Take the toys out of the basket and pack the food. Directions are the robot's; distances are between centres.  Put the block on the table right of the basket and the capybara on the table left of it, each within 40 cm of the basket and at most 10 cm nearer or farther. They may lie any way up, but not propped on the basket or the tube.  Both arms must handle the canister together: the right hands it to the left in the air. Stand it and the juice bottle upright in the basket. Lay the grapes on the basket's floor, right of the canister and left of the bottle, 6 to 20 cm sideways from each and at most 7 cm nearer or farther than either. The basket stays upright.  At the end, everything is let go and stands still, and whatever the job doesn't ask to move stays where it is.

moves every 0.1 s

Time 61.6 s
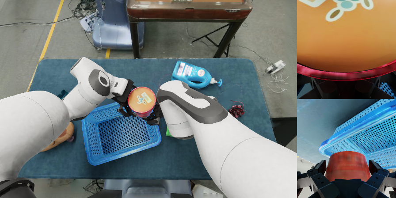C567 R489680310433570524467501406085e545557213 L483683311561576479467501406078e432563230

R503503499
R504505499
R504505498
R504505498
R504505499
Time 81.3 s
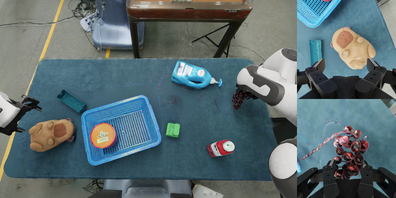C567 R619701337502600500569499427045e577583240 L378655290500600500451501413085e417551184

R494488493 L499500502
R493491493 L499499502
R493492493 L499499502
R494493494
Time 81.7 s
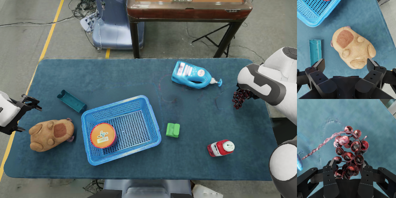C567 R619699336502600499569498428045e577582239 L378656290500600500451500413085e417551185

R495494495
R496497496
R498499497
hold
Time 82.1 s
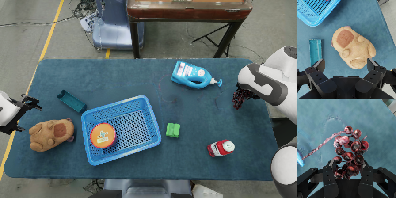C567 R617698335501600499569499427045e576580238 L378655291500600500451500413085e417551185

hold
R501501501
R501501502
R500501503
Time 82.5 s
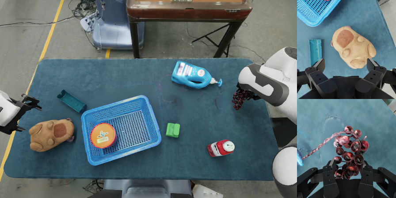C567 R617698335500600499568499427045e577580238 L378655291500600500451500413085e417551185

R500501503
R501501502
R501501502
R501501502
R501501502
R501501502
R501501502
R501501502
R501501502
R501501501
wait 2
R499480500500498500490
R498459500500496500490
R487448497500495500490
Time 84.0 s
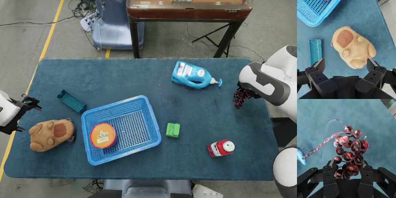C567 R617694336500600501570500429045e576579237 L378656291500600500451500413085e417551185

R475443492499494501490
R462456486499494501490
R453472480498494501490
R452486475498495500490
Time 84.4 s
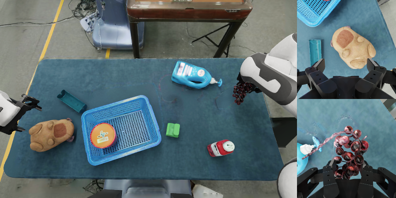C567 R609682337500600502574502433045e572572232 L378656290500600500451500413085e417551185

R450494473497496500490
R449496474498497500490
R449496475499497499490
R463496480
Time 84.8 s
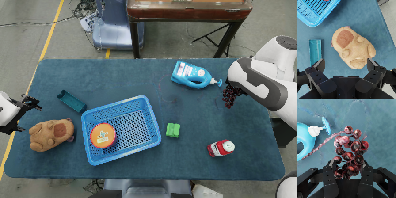C567 R594682332498600500579502438045e567568228 L378656290500600500451500413085e417551185

R463495479
R462495479500500498490
R456495478500499499490
R465495481
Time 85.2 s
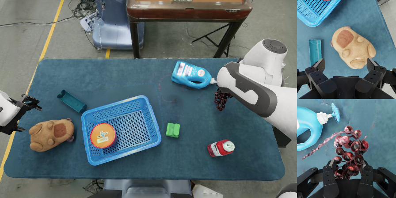C567 R584682329498600500581502441045e563565225 L378656290500600500451500413085e417551185

R463495480500500499490
R461495480500500498490
R456496479500499498490
R465496481
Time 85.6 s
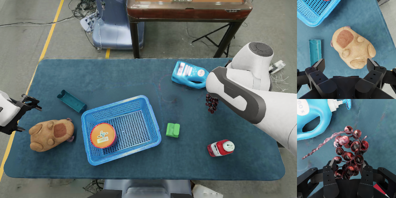C567 R572682327498600500582502443045e559563223 L378656290500600500451500413085e417551185

R464496481
R463496480500500498490
R458496479500499498490
R467496482
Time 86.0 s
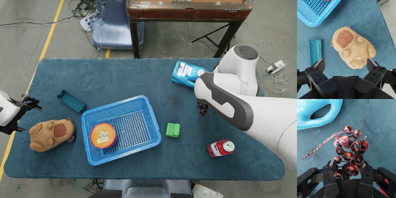C567 R561681324498600500584502446045e556561220 L378656290500600500451500413085e417551185

R465496481500500499490
R463496480500500499490
R458497479500499499490
R468497482
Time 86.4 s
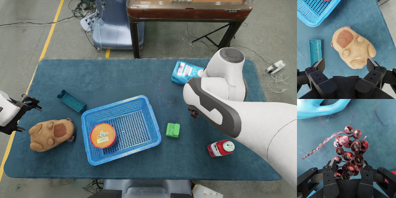C567 R550681321498600500586502449045e553559218 L378655290500600500451500413085e417551185

R466496481
R464496481500500498490
R459497480500499498490
R468497483
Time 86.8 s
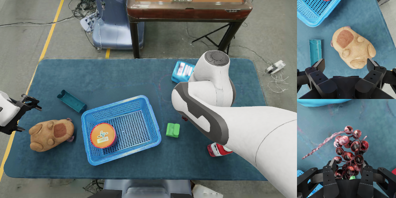C567 R539681318498600499588502452045e550558217 L378655290500600500451500413085e417551185

R466497482
R465497482501500498490
R460497480501499498490
R470497482
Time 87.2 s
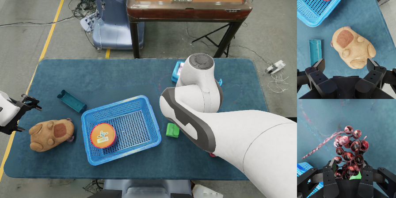C567 R527681316498600500589502454045e547558216 L378655290500600500451500413085e417551185

R468497482500500498490
R467497482500500498490
R461498481501499498490
R471498483
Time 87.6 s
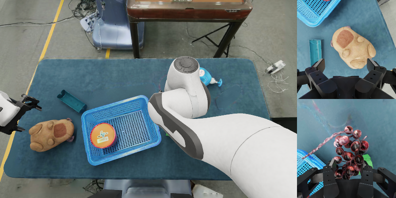C567 R516681313498600500590502457045e545558215 L378655290500600500451500413085e417551185

R469498483501500498490
R468498483500499498490
R462498482
R471498484
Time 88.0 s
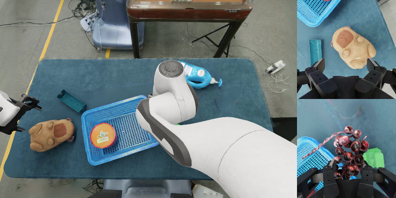C567 R505681309497600500592503460045e542557214 L378655290500600500451500413085e417551185

R469498484501499497490
R468499485501499497490
R463499485501498497490
R472499488501499497490
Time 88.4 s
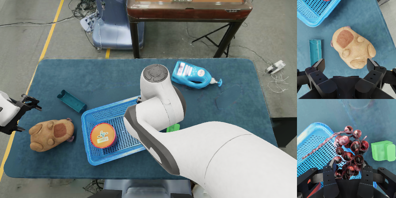C567 R494681305497600499593503462045e540557214 L378655290500600500451500413085e417551185

R470499489501499497490
R467500491501499497490
R461500491501498497490
R470501494500499497490
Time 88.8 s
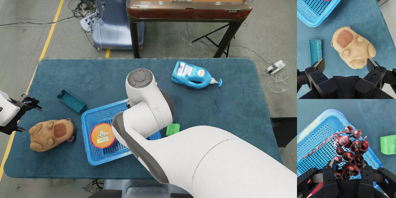C567 R484680302497600500594503465045e538558214 L378655290500600500451500413085e417551185

R468506493500499497490
R467510493500499497490
R469511493500499497490
R469521493500499497490
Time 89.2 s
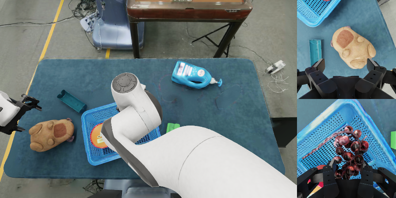C567 R474681299497600500595503468045e536559216 L378655290500600500451500413085e417551185

R470530494
R479528497
R485536499
R491541501
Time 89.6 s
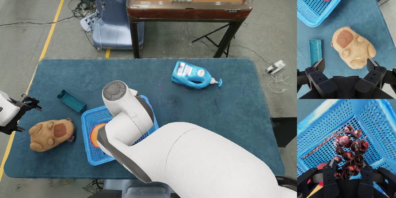C567 R467689297497600500595502469045e533562222 L378655290500600500451500413085e417551185

R494539502
R495541501
R494538501
R494535501
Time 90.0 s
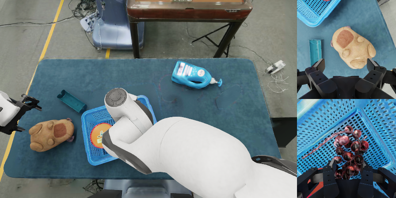C567 R466700296497600499595502469045e532567228 L378655290500600500451500413085e417551185

R494530502
R495525502
R495521503
R496517503
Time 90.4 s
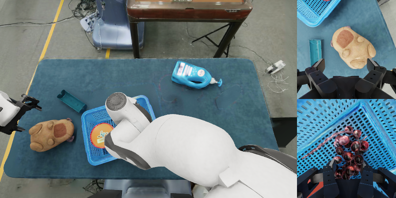C567 R465707295497600499595502469045e530570232 L378655290500600500451500413085e417551185

R497513503
R498512503
R498512503
R498513503
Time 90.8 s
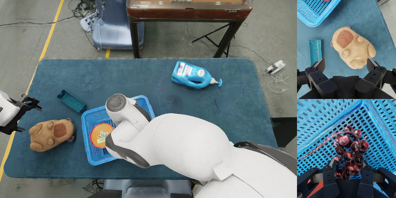C567 R464710295497600499595502469045e529572234 L378655290500600500451500413085e417551185

R498513502
R498510502
R498507502
R499505503
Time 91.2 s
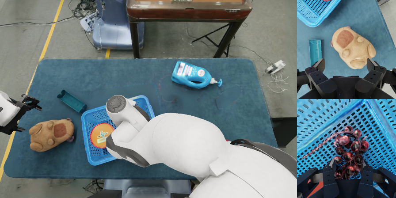C567 R464712295498600499595502468045e528573235 L378655290500600500451500413085e417551185

R499503503
R499503502
R500502501
hold
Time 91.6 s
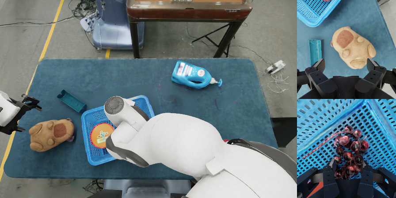C567 R463713296499600500595501468045e527573235 L378655290500600500451500413085e417551185

hold
hold
hold
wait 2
R500500500500499500519
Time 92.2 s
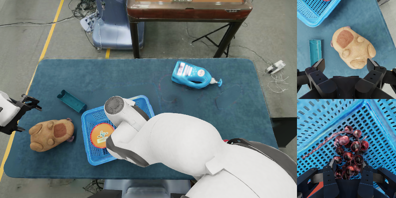C567 R464713296499600500595501468045e527574236 L378655290500600500451500413085e417551185

R500500500500499500519
R500500500500499500519
R500500500499499500512
hold
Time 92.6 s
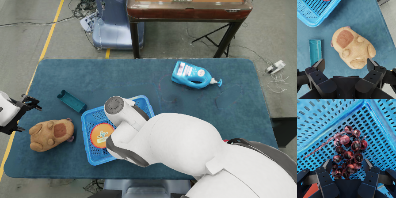C567 R464713296499600501595501468064e527574236 L378655290500600500451500413085e417551185

hold
hold
hold
hold
hold
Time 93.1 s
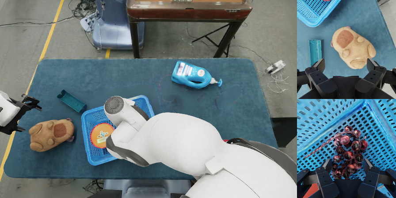C567 R464713296500600500595500469064e527574236 L378655290500600500451500413085e417551185

hold
hold
R500484499
R500469499
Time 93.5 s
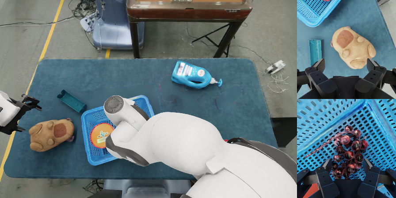C567 R463712296500600500595500469064e528573235 L378655290500600500451500413085e417551185

R501452499
R503438499
R505428497
R506423495502500499500
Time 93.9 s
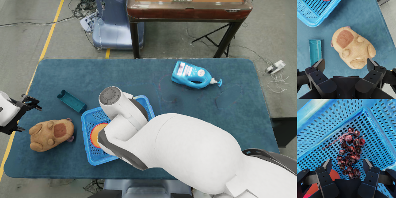C567 R462697297499600499595501469064e531567229 L378655290500600500451500413085e417551185

R512426493502498499521
R517430491502496499521
R530445488501494499518
R540458485501493499510
